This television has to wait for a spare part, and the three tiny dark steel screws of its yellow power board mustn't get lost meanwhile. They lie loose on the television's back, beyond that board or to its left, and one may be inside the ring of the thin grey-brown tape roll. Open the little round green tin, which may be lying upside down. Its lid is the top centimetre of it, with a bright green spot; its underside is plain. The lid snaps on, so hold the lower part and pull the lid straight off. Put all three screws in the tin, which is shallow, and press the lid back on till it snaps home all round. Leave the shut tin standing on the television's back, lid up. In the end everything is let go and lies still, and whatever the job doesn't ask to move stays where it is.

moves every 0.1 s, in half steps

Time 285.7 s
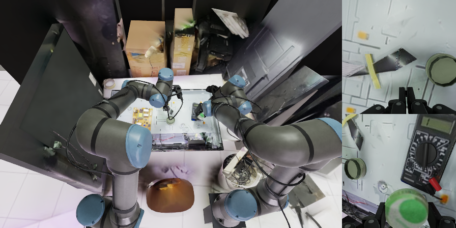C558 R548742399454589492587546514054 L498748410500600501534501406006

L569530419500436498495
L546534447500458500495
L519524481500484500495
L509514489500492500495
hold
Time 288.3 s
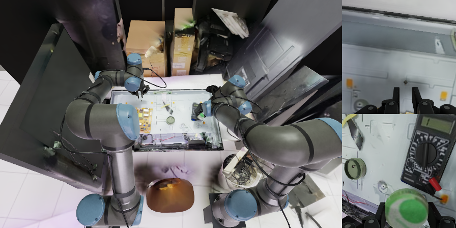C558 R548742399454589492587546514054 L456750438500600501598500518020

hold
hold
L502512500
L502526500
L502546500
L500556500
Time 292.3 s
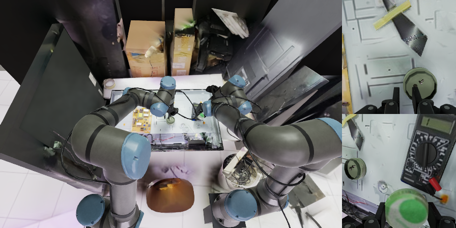C558 R548742399454589492587546514054 L496749400500600501600500493020

L355476514500512500500
L345492515500512500500
L335500517500512500500
L337500517500514500500
L337498517500514500500
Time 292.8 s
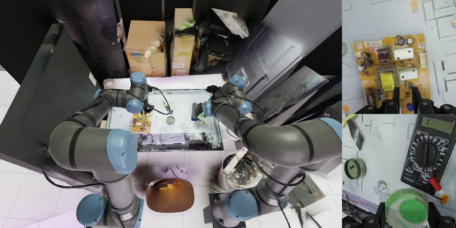C558 R548742399454589492587546514054 L461747404500600501598500483020

L337500517500514502500
L343502517500512502500
L349508514500512500500
L386514510500510500500
L420520507500506500500
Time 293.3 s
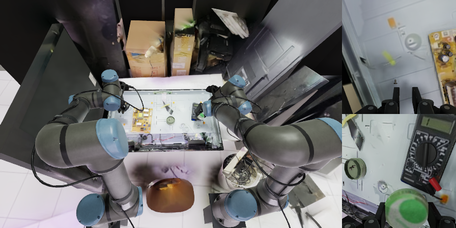C558 R548742399454589492587546514054 L430748407500600501597500474020

L466516502
L484510501
L500504498
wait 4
L500514500
L500528500500502500500
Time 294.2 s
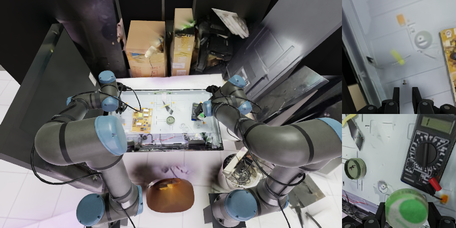C558 R548742399454589492587546514054 L426750407500600501596500473020

L500546500500504500500
L500556500500506500500
L500546500
L500532498
L500514498500500500481
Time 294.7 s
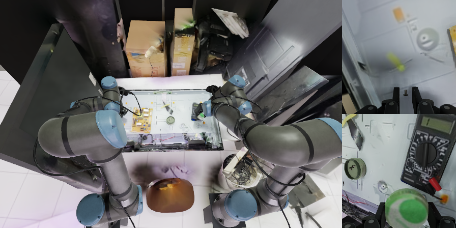C558 R548742399454589492587546514054 L426760407500600501596501471020

L500508498500500500481
L500502500500500500481
L500502500500500500495
L500500500500500500495
L500500500500500500495
L500476500
L502450500
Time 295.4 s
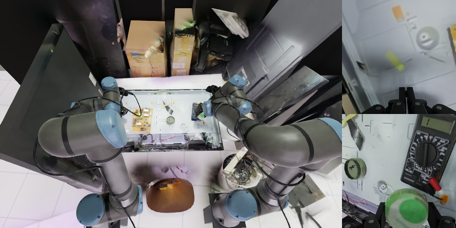C558 R548742399454589492587546514054 L426759407500600501596500471006

L532422498500506500495
L562414496500512500495
L611442488502522500495
L637474487502528500495
L661498481502532500495
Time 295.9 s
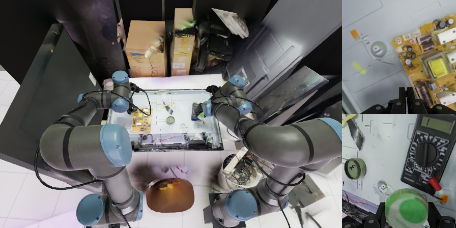C558 R548742399454589492587546514054 L446747405500600501590500457006

L661498483500532500495
L661500481500530500495
L661500483500530500495
L661500481500532502495
L663502481500532502495
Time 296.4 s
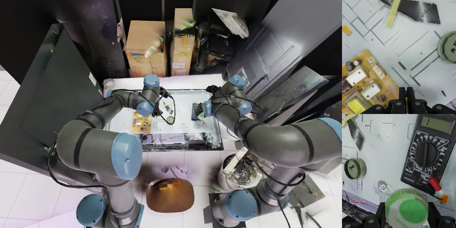C558 R548742399454589492587546514054 L480747401500600501578501438006

L649516482500530500495
L637528485500526500495
L592534490500518500495
L556532494500510500495
L516520499
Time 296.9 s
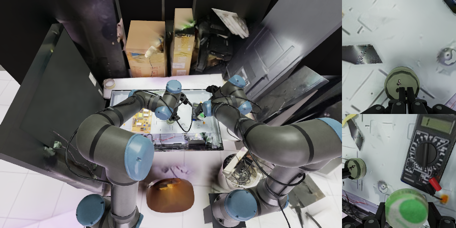C558 R548742399454589492587546514054 L506753398500600501566501425006

L508508499
hold
hold
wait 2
L502498500500500500514
L502498500500500500514
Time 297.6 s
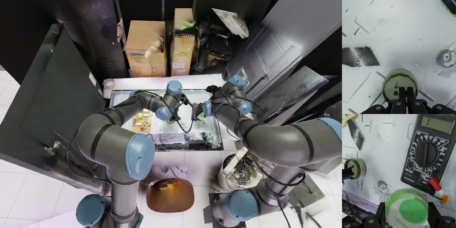C558 R548742399454589492587546514054 L507754397500600501566501425011

R498500500 L492482499502504496514
R494500498 L480468499501508492500
R466504494501500488490 L437450494508526473500
R441508490504500478490 L405442490511540457500
R409512484508500467490 L373444487520554442500
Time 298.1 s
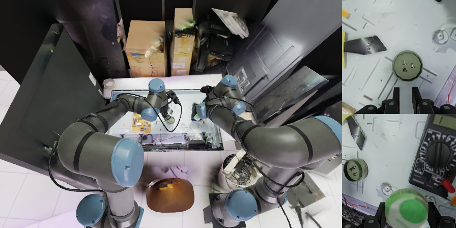C558 R543743398460591493590540515054 L498746396515599503554495416020

R398512481508500463490 L367454487526556440500
R386514478507502459490 L371468487530550446500
R388512480507502459490 L387470490529542452500
R395510483508500463490 L429482493518526471500
R405510484508500467490 L462490497511514483500
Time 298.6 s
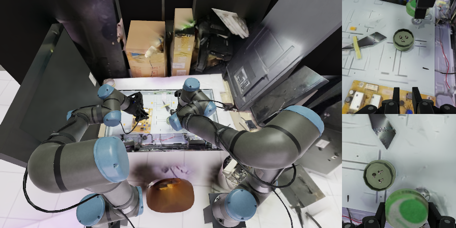C558 R516746393492600499598508516054 L471738394556583509517499401020

R437508490504500478490 L492498499
R463504492503500488490 L494500498
R490502499
R496500498
hold
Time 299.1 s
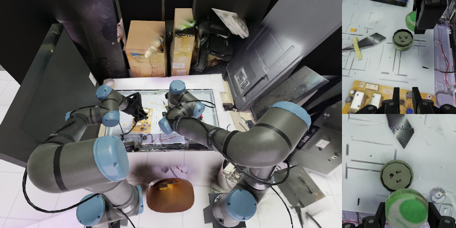C558 R510747391500600501599500516054 L470738393557582509516500401020

hold
R495506510
R489510519
R478520536
R473526544
R478530536
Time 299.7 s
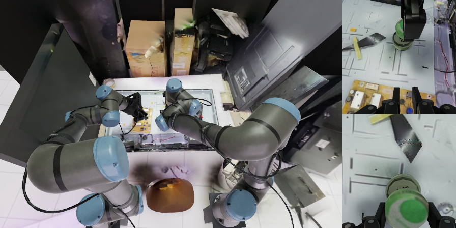C558 R506751397500600501599500516054 L470738393557582509516500401020

R489528521
R500524506
R502522504
R502518500
R502518500
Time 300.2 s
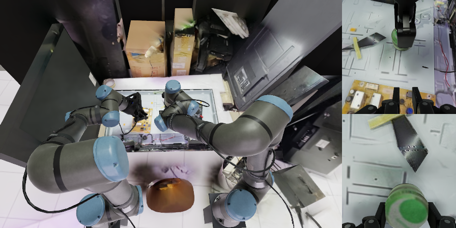C558 R505755399500600501599500516054 L470738393557582509516500401020

R502516500
R502514500
R502508500
R502506500
R500500500
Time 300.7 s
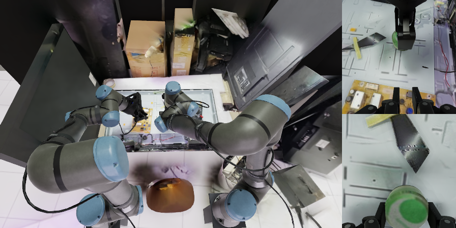C558 R505757399500600501599500516054 L470738393557582509516500401020

R500498500
R502490500
R502482500
R500482502
R500488502
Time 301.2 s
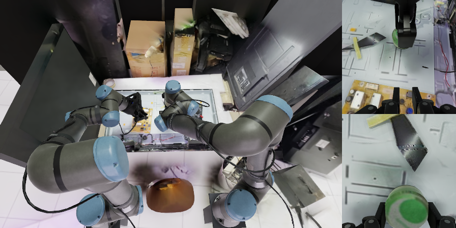C558 R505755399500600501599500516054 L470738393557582509516500401020

R500494502
R500496502
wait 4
R500502500
R500508500
R500512500
R502516498
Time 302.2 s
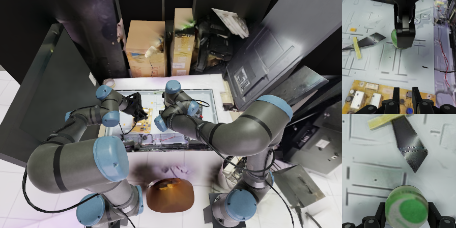C558 R505756399500600502599500516054 L470738393557582509516500401020

R502512498500500498522
R502510498500500498522
R500506498498500500522
R500506498498500500518
R500486498498500500506
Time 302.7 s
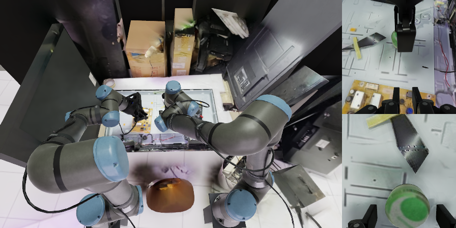C558 R505757399500600501599500516076 L470738393557582509516500401020

R502468500
R498426500
R498400500
R498396500
R500414498
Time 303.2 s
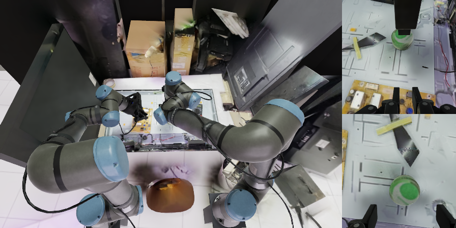C558 R505739399500600501599500516076 L470738393557582509516500401020

R498450500
R498476500
hold
hold
hold
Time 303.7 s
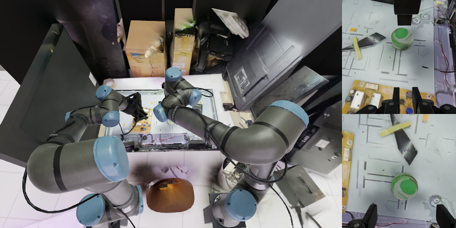C558 R505735399500600501599500516076 L470738393557582509516500401020

hold
hold
hold
hold
hold
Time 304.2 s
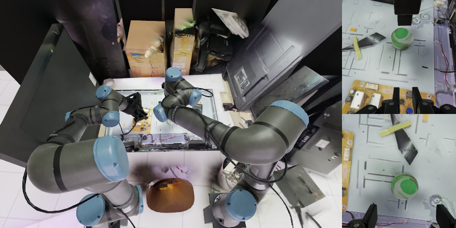C558 R505735399500600501599500516076 L470738393557582509516500401020

hold
hold
hold
hold
hold
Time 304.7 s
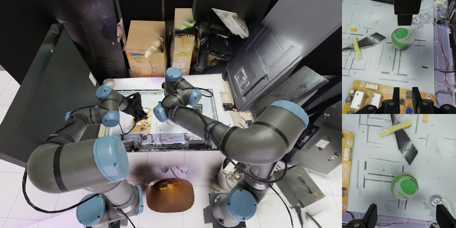C558 R505735399500600501599500516076 L470738393557582509516500401020

done
